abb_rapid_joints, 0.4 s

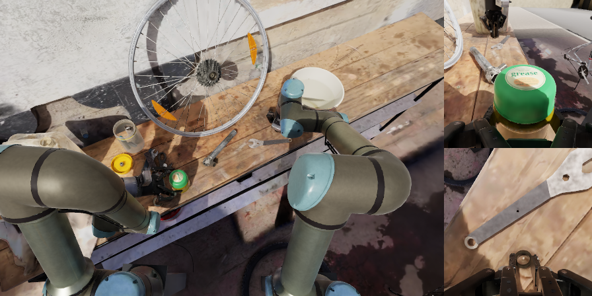R joints 88 -56 94 -134 -93 25, 674 -210 18, 10 -5 -99, 44 90 0, 23. L joints 87 -59 150 -215 -142 -130, 377 212 53, 30 -80 -51, -93 -36 1, 73. Camera 72 40 991, 45 0 -90, 4 -100 1
T_ROB_R: MoveAbsJ [88.0,-56.0,94.2,-134.1,-93.2,24.5], vmax, fine, tool0;
T_ROB_R: g_MoveTo 22.9;
T_ROB_L: MoveAbsJ [87.4,-58.8,150.3,-215.4,-142.0,-130.0], vmax, fine, tool0;
T_ROB_L: g_MoveTo 73.1;

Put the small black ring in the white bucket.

T_ROB_R: MoveAbsJ [87.9,-55.9,94.2,-133.9,-93.0,24.3], vmax, fine, tool0;
T_ROB_R: g_MoveTo 0.0;
T_ROB_L: MoveAbsJ [87.7,-55.4,149.1,-213.0,-144.4,-123.2], vmax, fine, tool0;
T_ROB_L: g_MoveTo 32.5;
